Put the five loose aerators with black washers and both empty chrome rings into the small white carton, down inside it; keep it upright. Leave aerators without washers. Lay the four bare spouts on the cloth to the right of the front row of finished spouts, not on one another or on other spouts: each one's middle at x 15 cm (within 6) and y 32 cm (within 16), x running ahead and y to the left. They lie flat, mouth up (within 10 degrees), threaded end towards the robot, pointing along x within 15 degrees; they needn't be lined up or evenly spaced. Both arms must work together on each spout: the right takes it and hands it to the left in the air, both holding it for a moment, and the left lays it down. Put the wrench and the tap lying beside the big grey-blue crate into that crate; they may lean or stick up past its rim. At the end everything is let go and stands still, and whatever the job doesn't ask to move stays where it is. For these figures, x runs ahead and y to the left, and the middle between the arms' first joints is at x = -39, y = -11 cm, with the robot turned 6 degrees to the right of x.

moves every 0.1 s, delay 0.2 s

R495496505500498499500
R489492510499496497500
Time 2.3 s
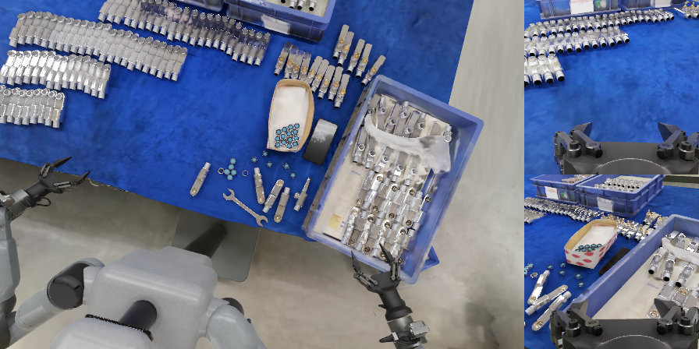C588 R578698204479558579597501524090e529679087 L336734272551557564580496440089e300702138

R472502527498489493462e507481507
R459513540498483490462e511478511
R453528544496481490463
R453532546496482490482
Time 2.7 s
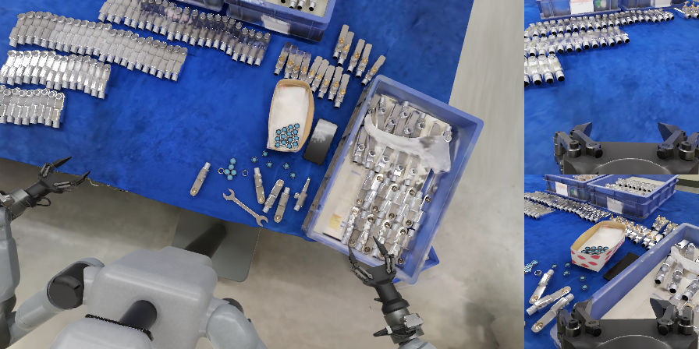C588 R569698214475560575592492537061e532676090 L336734272551557564580496440089e300702138

R454536547496482490493e526493528
R454538546495482491500e529493535
R459544543492483492500
R461547544491483493500
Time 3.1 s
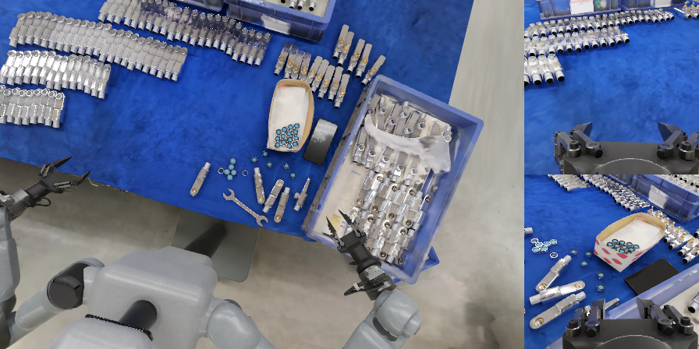C588 R551714234467570563577482561044e544674104 L336734272551557564580496440089e300702138

R467552543488485494500
R471555542485486495500
R476551537484488496500
R479547532485490498500
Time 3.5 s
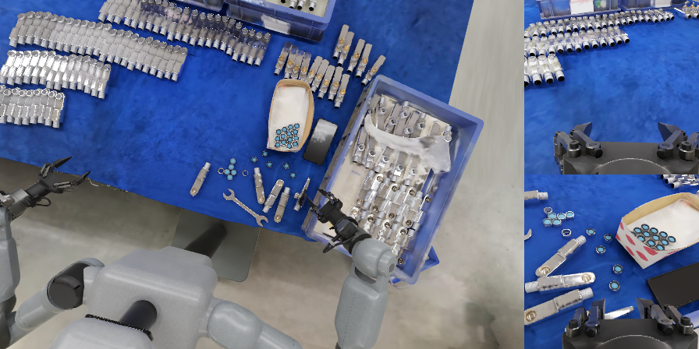C588 R542732247465583544563487576044e555679124 L336734272551557564580496440089e300702138

R484532523491494499500
R488521515496497500500
R495510506
R499504501
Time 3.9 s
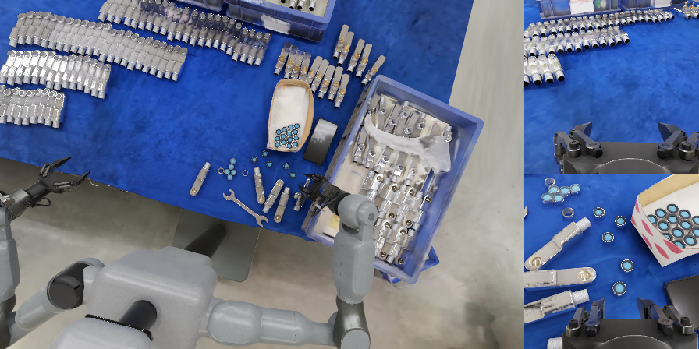C588 R536747257464589528556496583044e561689145 L336734272551557564580496440089e300702138

hold
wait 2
R498510502500498501500
R495519505501496501500
R491527507500497501500
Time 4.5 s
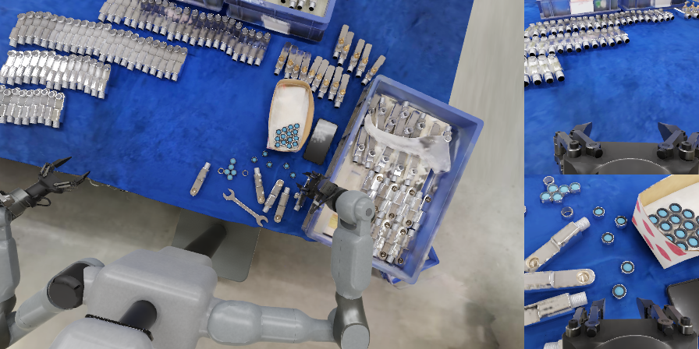C588 R536749258463589527554496584044e561690147 L336734272551557564580496440089e300702138

R488528507
R490521505
R492513502
R496506501
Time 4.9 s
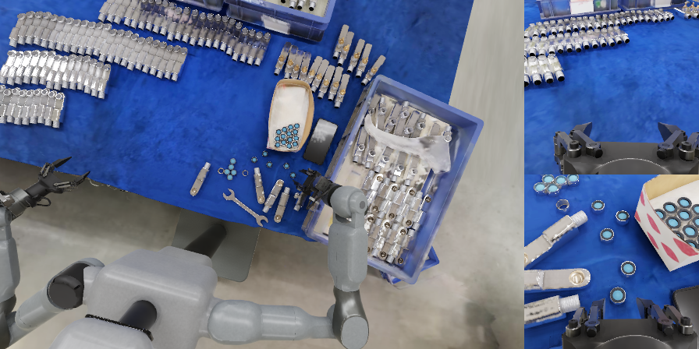C588 R533758260463589526553497585044e561692149 L336734272551557564580496440089e300702138

R497502500
R498500501
R498500501
hold
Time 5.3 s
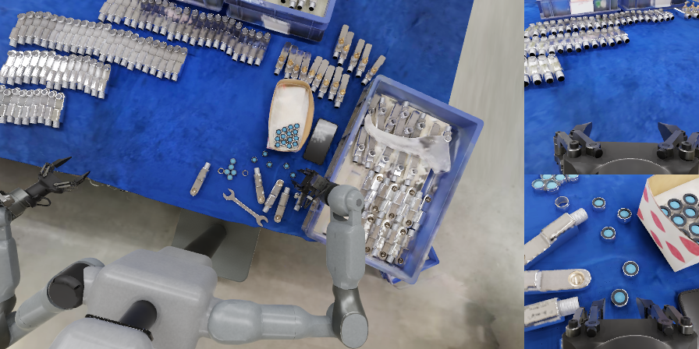C588 R532759260462589526553497585044e561692149 L336734272551557564580496440089e300702138

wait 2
R498502501
R497504501
R497506501
R497506501
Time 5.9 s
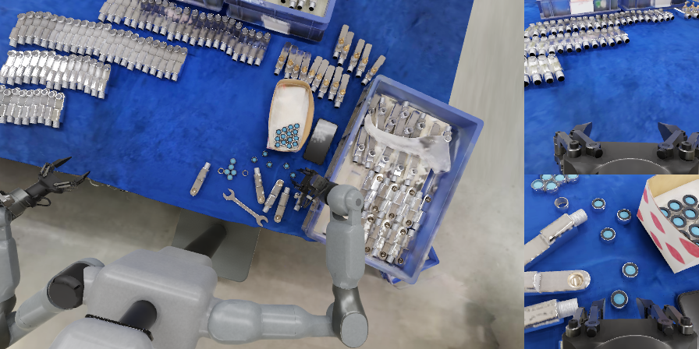C588 R532760261462589527553497585044e561693150 L336734272551557564580496440089e300702138

R497506501
R498505500
R498506500
R497506501
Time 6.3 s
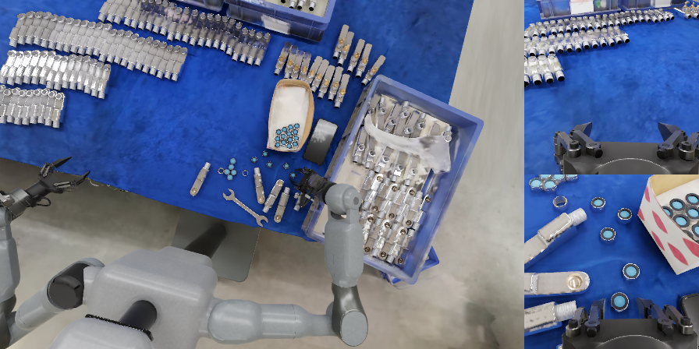C588 R531762261462589527553497585044e561693150 L336734272551557564580496440089e300702138

R497507501
R500500500
R500500500500500500500
hold
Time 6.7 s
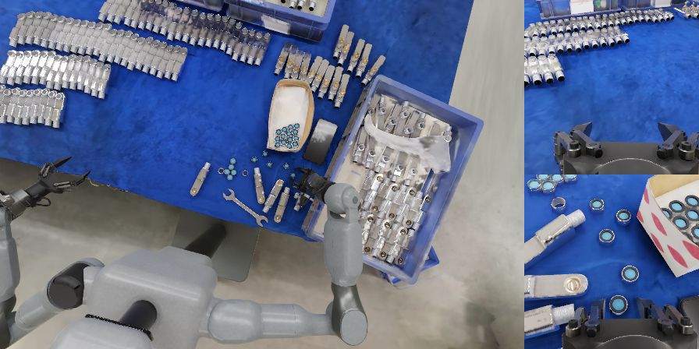C588 R530762262462588527552496585044e561693151 L336734272551557564580496440089e300702138

hold
hold
hold
R501499499500500500460
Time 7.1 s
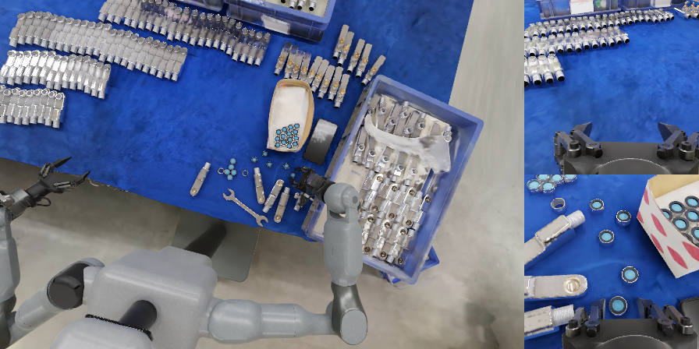C588 R530762262462588527553496585044e561693151 L336734272551557564580496440089e300702138

R501498499500500500460
R501498499500500500468
R500499500500500500478
R500499500500500500478
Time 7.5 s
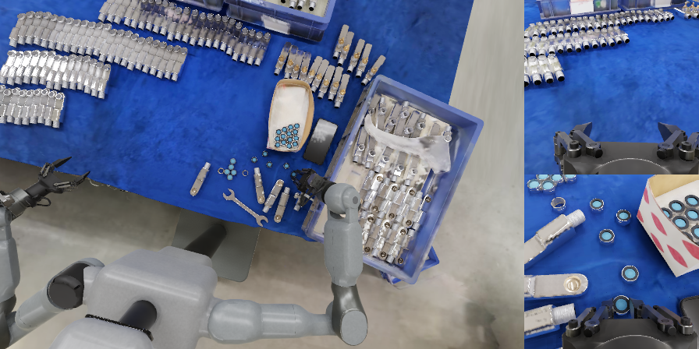C588 R531762262462588527553496585023e561693151 L336734272551557564580496440089e300702138

R500499500500500500478
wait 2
R500490501
R500481501
R501460510503500500490
R501446516504501500490
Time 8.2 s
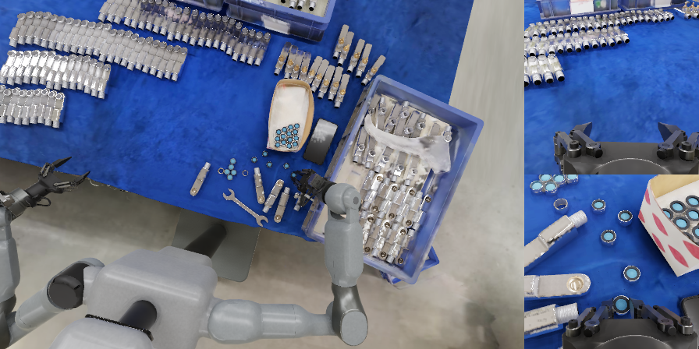C588 R530758261462589527553497585023e561693152 L336734272551557564580496440089e300702138

R501443535508502500490
R500449548510503501490
R498466558508503501490e498494540
R498479565507503501490e496492547
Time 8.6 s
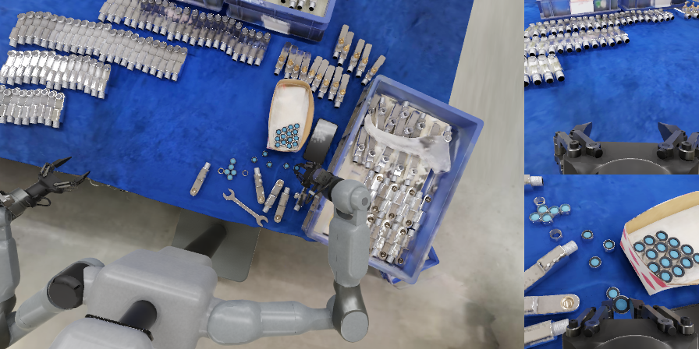C588 R531738272463586535555491583023e561692159 L336734272551557564580496440089e300702138

R499493568504504499490
R499501569501504499490
R496512568497503499490
R496518567495503499490e473485569
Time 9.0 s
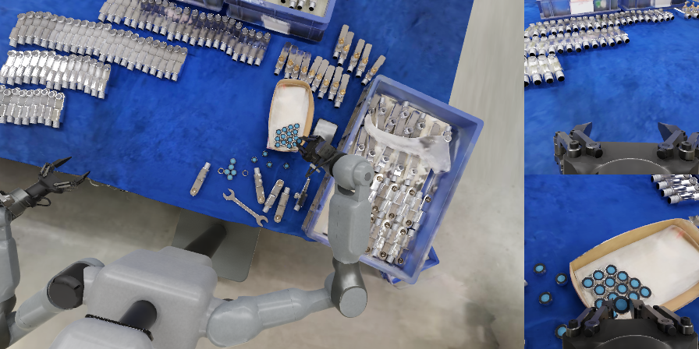C588 R533735299466584542560486578023e557690179 L336734272551557564580496440089e300702138

R495526558495503499490e471484562
R500530550495503497490
R499528531496502499490
R496524517
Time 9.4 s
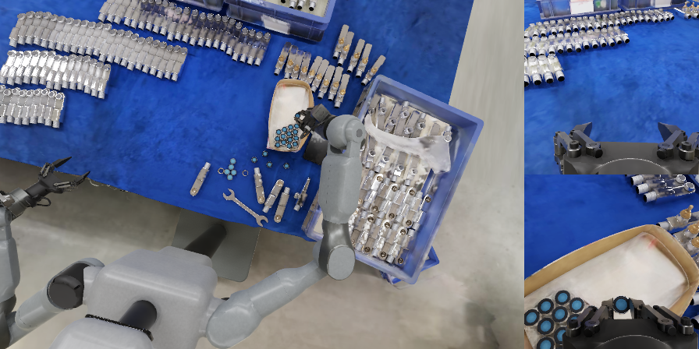C588 R533746323469588537564490576023e548688202 L336734272551557564580496440089e300702138

R499516506
R500512501e498496502
R500506501499500500514e500492501
R505502500499500498512
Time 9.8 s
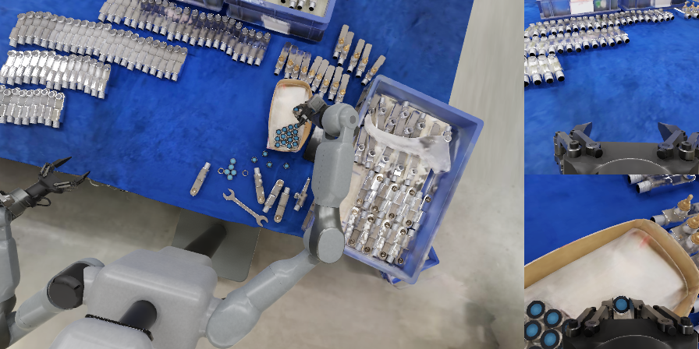C588 R531752326469588536564492576023e543688209 L336734272551557564580496440089e300702138

R502499501500500499510
hold
hold
hold
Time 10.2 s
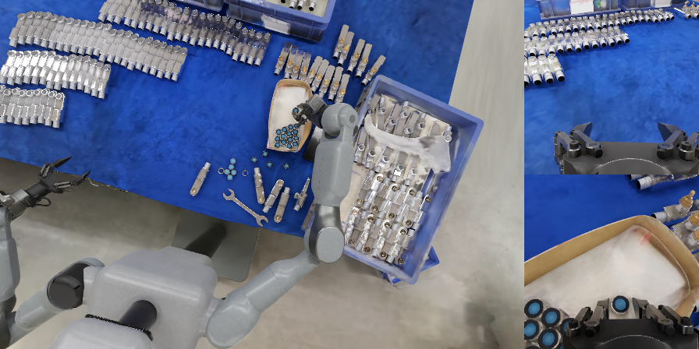C588 R532752326470589535564492576033e543686209 L336734272551557564580496440089e300702138

R500490499
R500481496
R501467478503499500509
R502459460504498499509
R507462444504496499508e534482438
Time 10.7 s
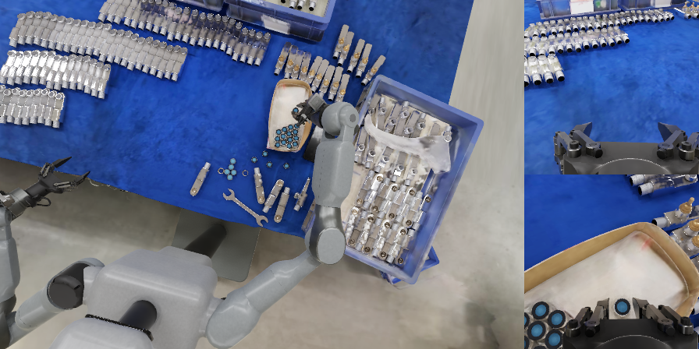C588 R530746322469588535563491577036e547684203 L336734272551557564580496440089e300702138

R506469436504495499500e531483432
R510483429502496499500
R508489427500495500500
R507504427496494500500
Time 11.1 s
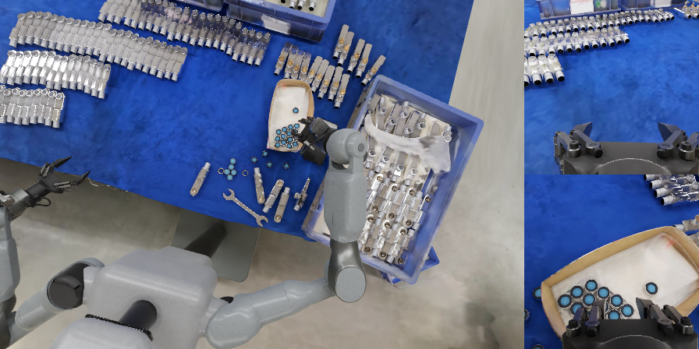C588 R531733294467587537556487582043e558680178 L336734272551557564580496440089e300702138

R507514430494493500500
R503529445492494500500e503498467
R500537461492496500500e501497481
R496530480495497500500
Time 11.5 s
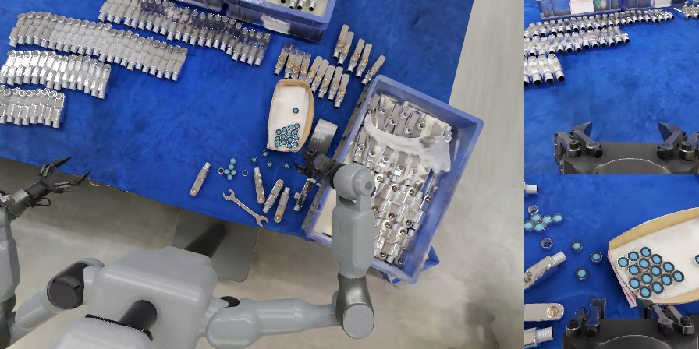C588 R532739271463589527548494587043e561680163 L336734272551557564580496440089e300702138

R495520494
R497511499
R499506498
hold
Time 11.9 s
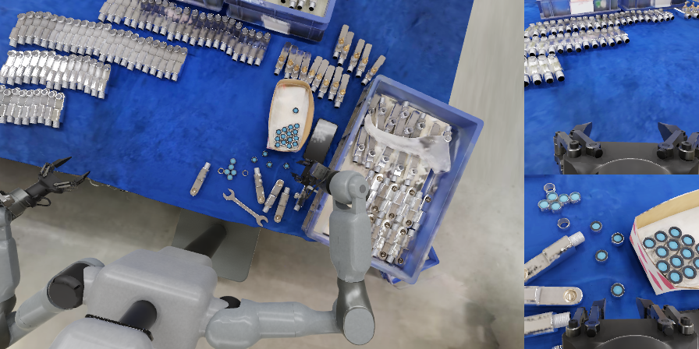C588 R530747267463590522546497589043e562680159 L336734272551557564580496440089e300702138

hold
R496511502
R492521505499501500500
R488529505
R486532505
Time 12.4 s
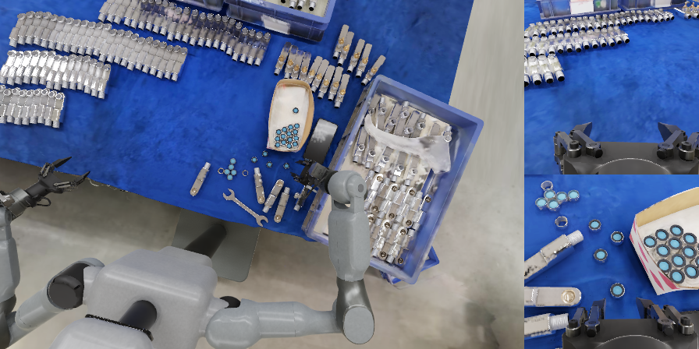C588 R529751268463590523547497588043e562681160 L336734272551557564580496440089e300702138

R489524502
R492516501
R495507502500500500460
R497504500500500500460e500494501
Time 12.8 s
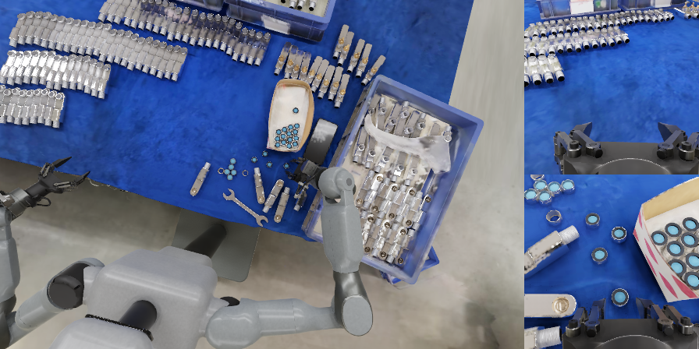C588 R526760270463590522547498588043e561682163 L336734272551557564580496440089e300702138

R499502499500500500469e500494501
R500500499500500500480
R500500500500500500480
R500501500500500500480
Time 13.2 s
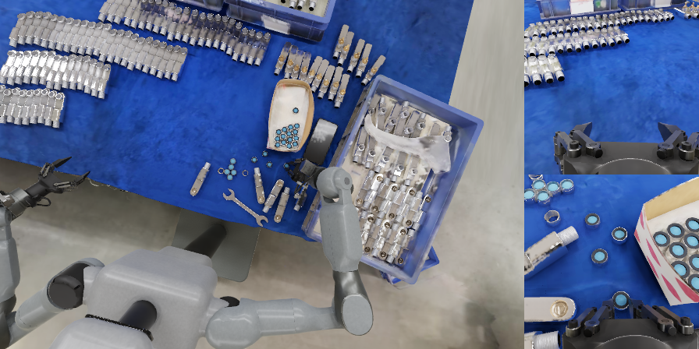C588 R525761270463590522547498588021e561681163 L336734272551557564580496440089e300702138

R500491500
R500482500
R501460504501500499490
R503444506
R506434516503500497490
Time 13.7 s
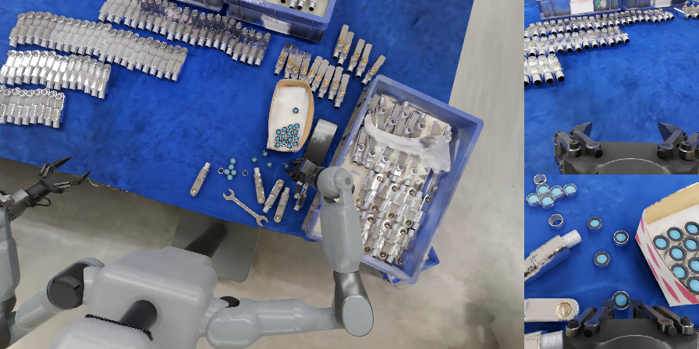C588 R525755269463591520547499588021e561679164 L336734272551557564580496440089e300702138

R509433523504501495490
R511447540505502493490e492467529
R514463554504502492490e486463542
R513489560501502492490
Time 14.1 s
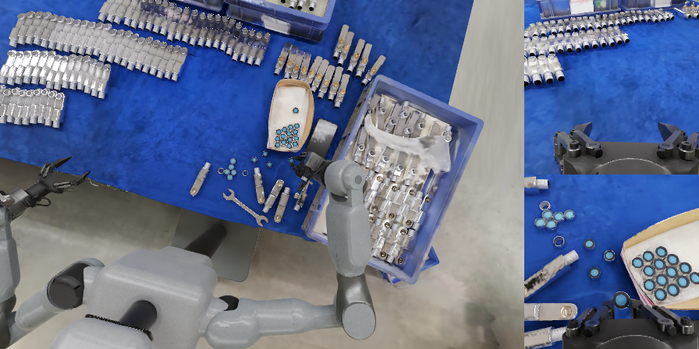C588 R528731278469592525548493587021e559672171 L336734272551557564580496440089e300702138

R509506564500503494490
R506526560497503496490
R504534558497503497490e467495563
R502541548497502498490e468502554
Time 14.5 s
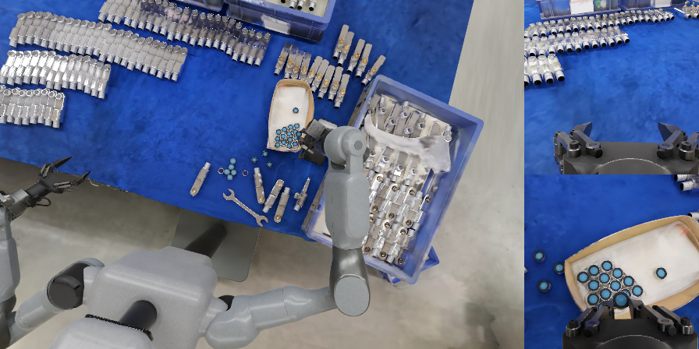C588 R534734305478594526551489585021e550665194 L336734272551557564580496440089e300702138

R504543538497502497490
R502536523498502498490
R499528511
R500515504
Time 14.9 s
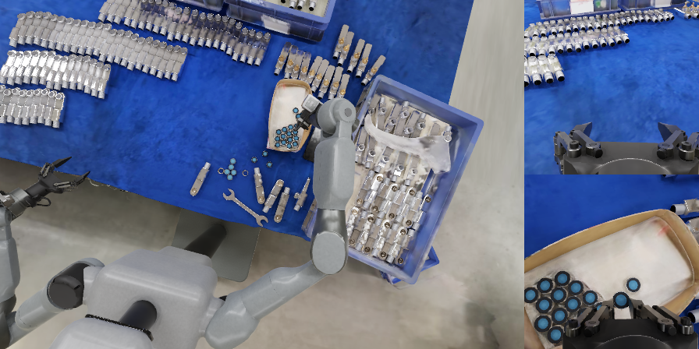C588 R535749318482595523553489584021e542667208 L336734272551557564580496440089e300702138

R501508501
R500503502500500501514e497495502
R500501502500500501514e497493502
R503499501500500499511
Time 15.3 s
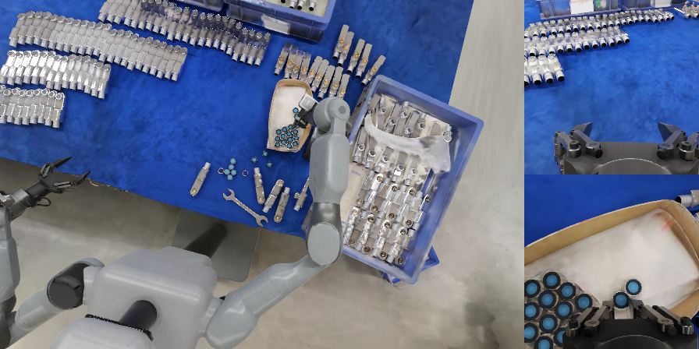C588 R534752318480595523553491584022e540669211 L336734272551557564580496440089e300702138

R502497502
R502497502
R501497501
R501497501
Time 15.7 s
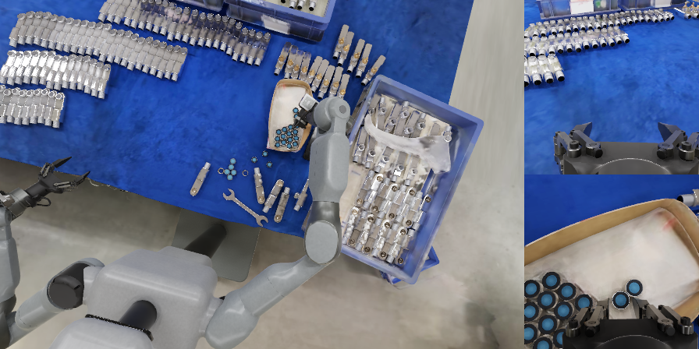C588 R535753318481596523553491584033e540668212 L336734272551557564580496440089e300702138

R500498501
hold
hold
R500491498
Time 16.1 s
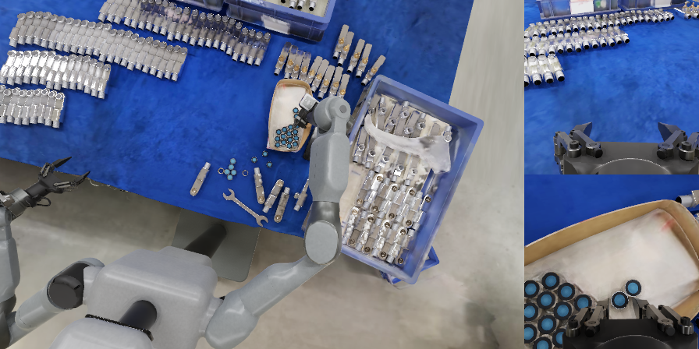C588 R535752319481595523553490584033e540667211 L336734272551557564580496440089e300702138

R499484495
R492472478499498500507
R487466463499497500507
R484467453499495501509
R482472446498494502506e520476453
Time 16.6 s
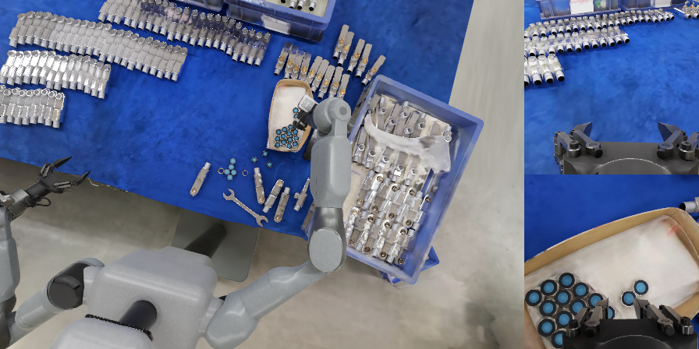C588 R530741308480596521550492586040e544661202 L336734272551557564580496440089e300702138

R481481441498494503500e518479451
R481486440499493502500
R480499441499492503500
R477509442498491504500
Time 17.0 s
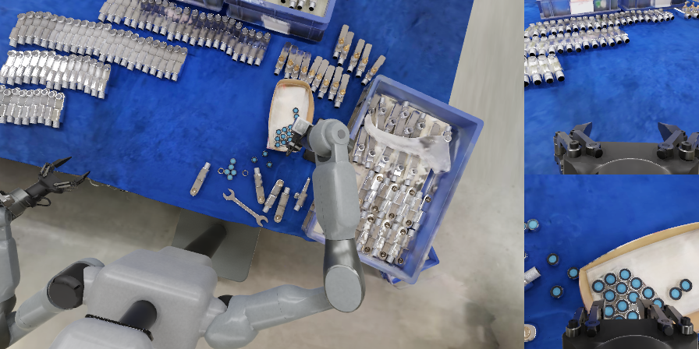C588 R523734288476596517543495590044e551656187 L336734272551557564580496440089e300702138

R480524455498492504500
R481533470499494504500e506506482
R487530484499497502500e501500494
R493521492
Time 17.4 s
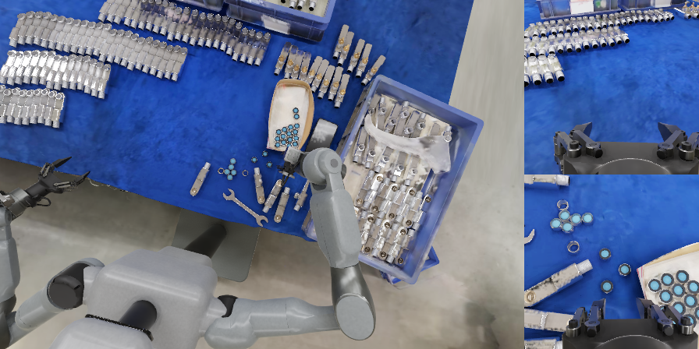C588 R514744270469594512533499595044e556658174 L336734272551557564580496440089e300702138

R496508499
R498504498
R499502499
R499502499
